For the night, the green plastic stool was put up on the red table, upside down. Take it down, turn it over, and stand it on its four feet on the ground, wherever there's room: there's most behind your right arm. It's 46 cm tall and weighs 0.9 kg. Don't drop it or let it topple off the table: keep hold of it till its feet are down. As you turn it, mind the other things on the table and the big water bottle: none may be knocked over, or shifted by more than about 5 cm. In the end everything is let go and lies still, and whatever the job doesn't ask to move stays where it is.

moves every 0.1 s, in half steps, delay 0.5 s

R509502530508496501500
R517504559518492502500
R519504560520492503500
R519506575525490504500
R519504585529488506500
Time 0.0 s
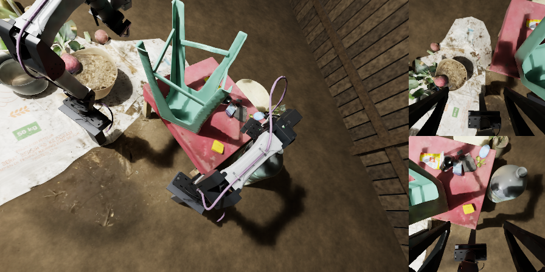C561 R604650325525589537583500444090 L455649423525588541584501446090

R519502599533486506500
R513502580526488506500
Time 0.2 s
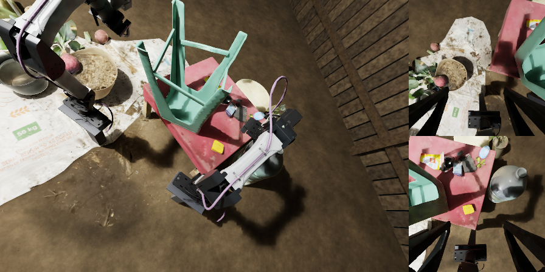C561 R605650327525588539583501444090 L455649423525588541584501446090

R510500583529486506500
R508496587533484506500
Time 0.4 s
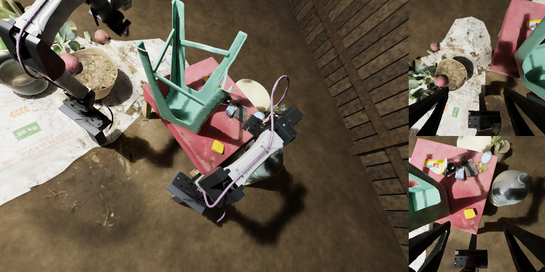C561 R607651331524587544584504446090 L455649423525588541584501446090

R510498596535482504500
R507500603536478506500
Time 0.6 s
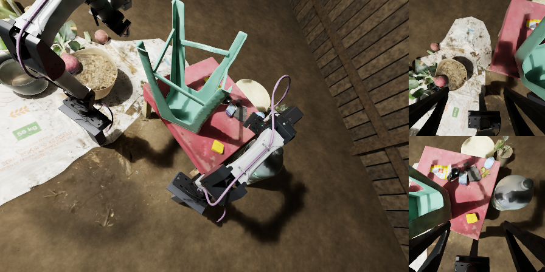C561 R609652337522584550585508448090 L455649423525588541584501446090

R506496609539476507500
R503492596538476505500
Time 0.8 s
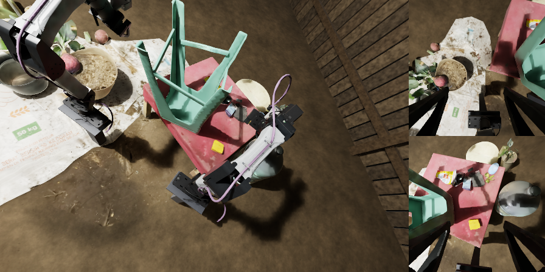C561 R610652342520581555586512451090 L455649423525588541584501446090

R498492597541474505500
R493490601543470506500
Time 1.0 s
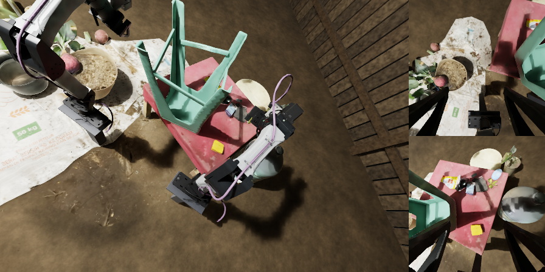C561 R612653350516576563588517456090 L455649423525588541584501446090

R493488586535474504500
R487490588538470505500
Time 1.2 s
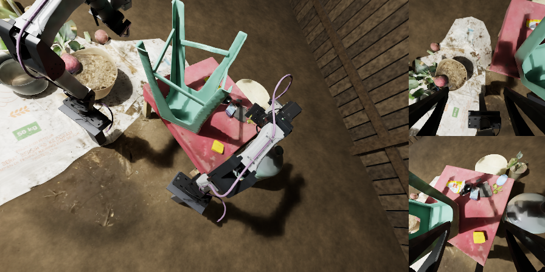C561 R613654356513572568590520461090 L455649423525588541584501446090

R482488589541468505500
R475492592545462505500
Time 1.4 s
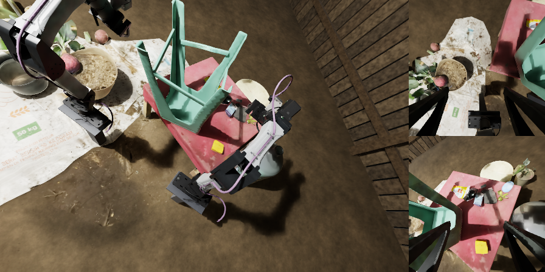C561 R614654362509567574591524467090 L455649423525588541584501446090

R469496591545458505500
R462496581547454503500
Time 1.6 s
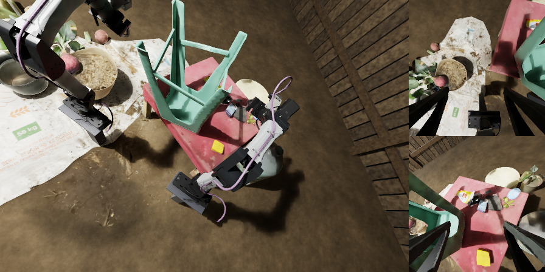C561 R614655368503561580593528475090 L455649423525588541584501446090

R457492575547454501500
R451494562547452501500
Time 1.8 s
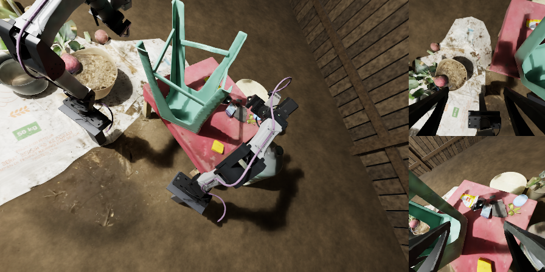C561 R614655374498554584594530482090 L455649423525588541584501446090

R447496553544450500500
R442502539543448499500
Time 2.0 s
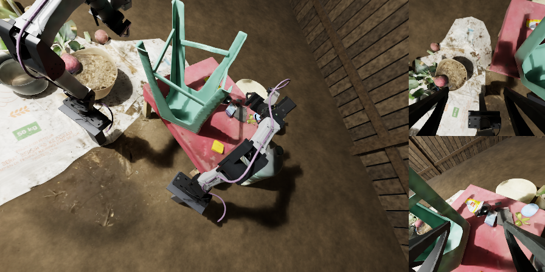C561 R612656381490546588594533493090 L455649423525588541584501446090

R440506530542448497500
R438510517537448496500
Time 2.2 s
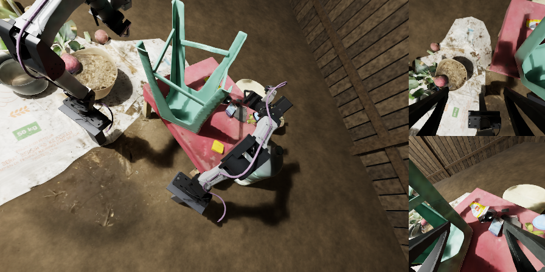C561 R611658386481537591594534506090 L455649423525588541584501446090

R441510507534452496500
R447508501528458495500
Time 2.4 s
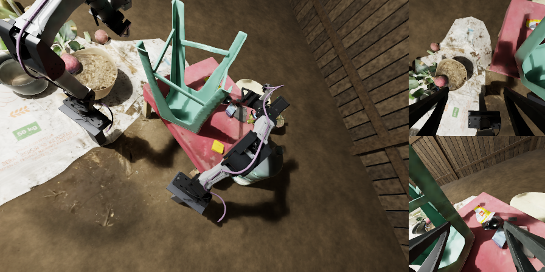C561 R608659391471528592592534519090 L455649423525588541584501446090

R460504496519470496500
R467508494515476497500
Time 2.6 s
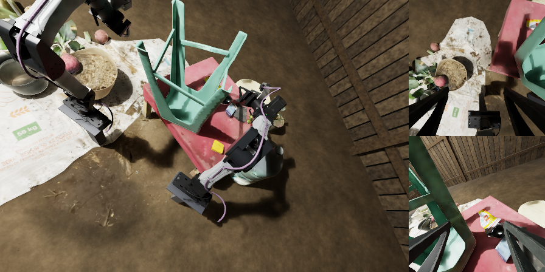C561 R604660394461520590590531532090 L455649423525588541584501446090

R471512494512480499500
R472520495507480500500
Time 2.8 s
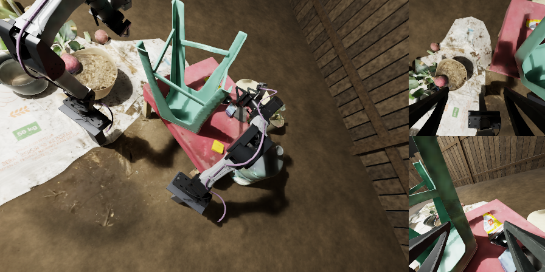C561 R601662395452513587586528544090 L455649423525588541584501446090

R474524494506480501500
R474524494506482501500
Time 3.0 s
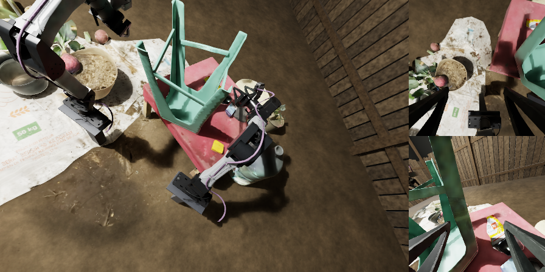C561 R598662395445509583582524552090 L455649423525588541584501446090

R474522494507482500500
R478522496506484501500
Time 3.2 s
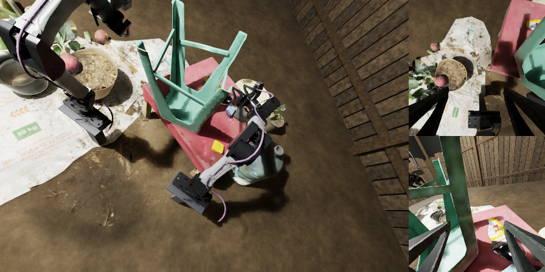C561 R597661395442507581581520556090 L455649423525588541584501446090

R483518497501488502500
R488514497500492503500
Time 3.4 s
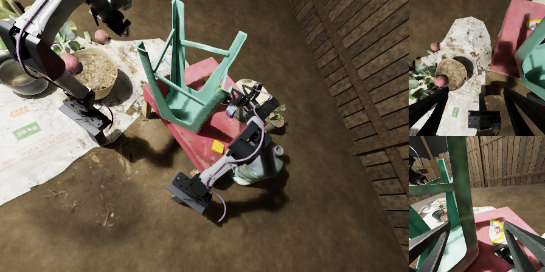C561 R595663395439505579578519559090 L455649423525588541584501446090

R490512497497494502500
R492512499497494502500
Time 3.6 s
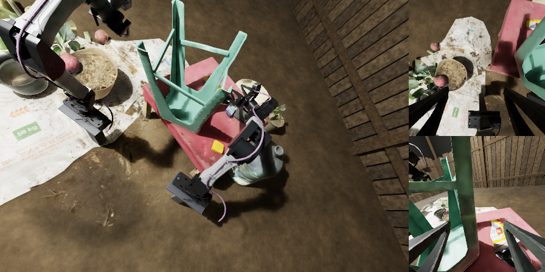C561 R594663394437504577577517562090 L455649423525588541584501446090

R492512499497496502500
R493512500
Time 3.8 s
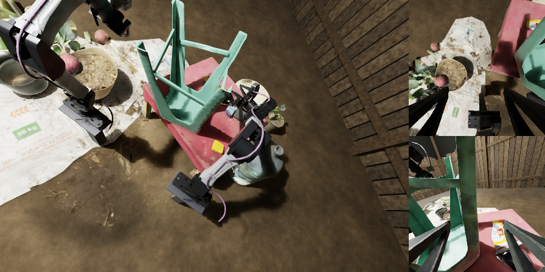C561 R593664394435503576575516564090 L455649423525588541584501446090

R496510501
R498510501
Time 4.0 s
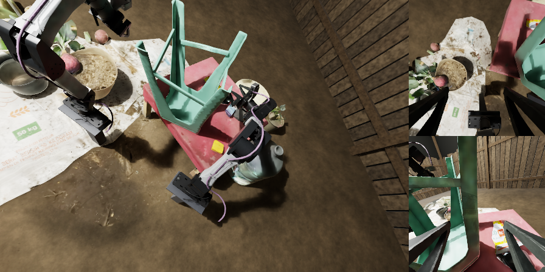C561 R593664394434503575575515565090 L455649423525588541584501446090

R500508500
R500504500
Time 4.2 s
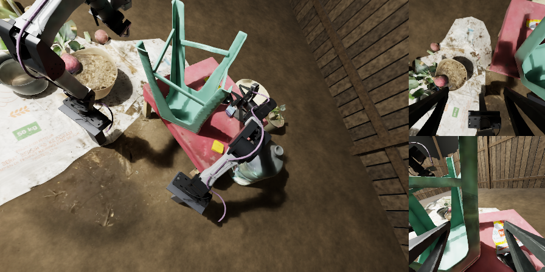C561 R593664394433503574574516566090 L455649423525588541584501446090

hold
hold
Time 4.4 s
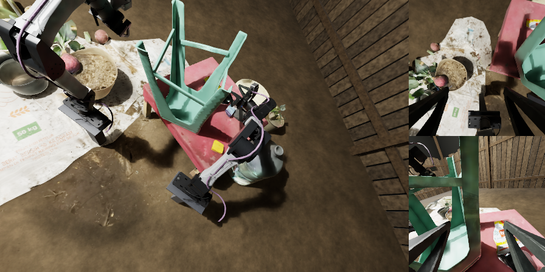C561 R592665394433503574573516566090 L455649423525588541584501446090

hold
R480500517502492503500
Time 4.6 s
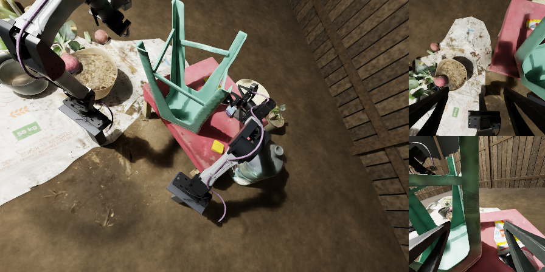C561 R592665394433503574573517566090 L455649423525588541584501446090

R462502532507484507500
R444500545510478510500
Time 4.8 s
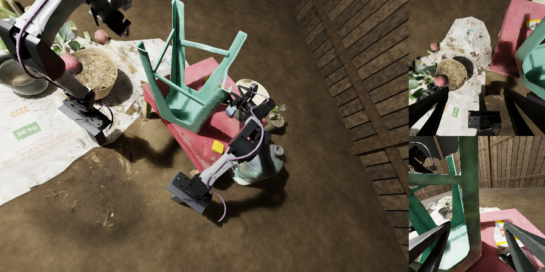C561 R592666394433503574573517566090 L455649423525588541584501446090

R440488550514476510500
R438466551517476507500
R437450550521478505500
R443450541518482504500
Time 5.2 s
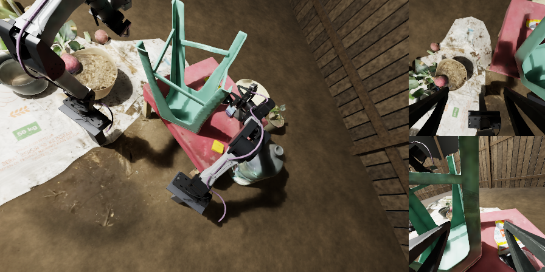C561 R590668395431502572571518568090 L455649423525588541584501446090

R442458536512486503500
R443466538511488505500
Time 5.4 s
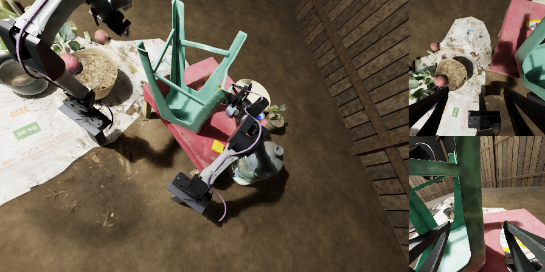C561 R584672400425499567565523573090 L455649423525588541584501446090

R452472536508494504500
R461478535505498504500
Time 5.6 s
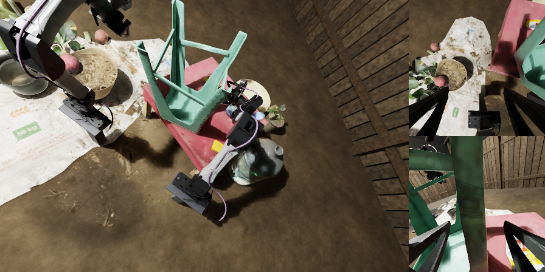C561 R579671405421496561559521578090 L455649423525588541584501446090

R482484523502502503460
R502482520502506503460
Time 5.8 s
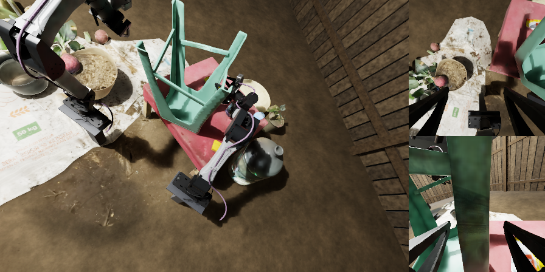C561 R573670408418494556554519582090 L455649423525588541584501446090

R507482517502508503460
R505484514504506502460
